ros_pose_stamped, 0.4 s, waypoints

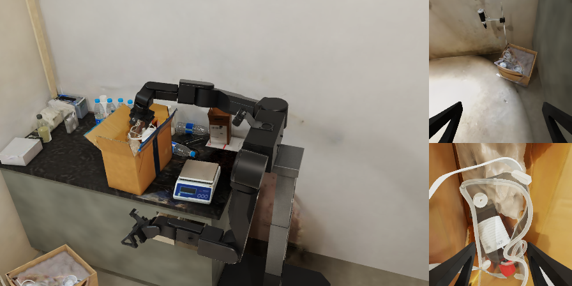R 759 -177 295, 27 -10 -96, 96 -3 28, 62. L 614 274 24, 84 11 -52, 3 -99 -16, 99. Base. Camera -102 1257 1301, 26 -78 -56, -95 -31 0
right_pose: {position: {x: 0.7591, y: -0.1774, z: 0.2949}, orientation: {x: 0.715, y: 0.683, z: 0.063, w: 0.132}}
right_gripper: {position: 0.0615}
left_pose: {position: {x: 0.6142, y: 0.2743, z: 0.0239}, orientation: {x: -0.873, y: 0.024, z: -0.481, w: 0.077}}
left_gripper: {position: 0.0991}
base: {forward: 0.0000, left: 0.0000, turn_left: 0.000}

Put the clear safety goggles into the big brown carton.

right_pose: {position: {x: 0.7623, y: -0.1441, z: 0.2511}, orientation: {x: 0.706, y: 0.696, z: 0.044, w: 0.123}}
right_gripper: {position: 0.0572}
base: {forward: 0.0000, left: 0.0000, turn_left: -0.002}
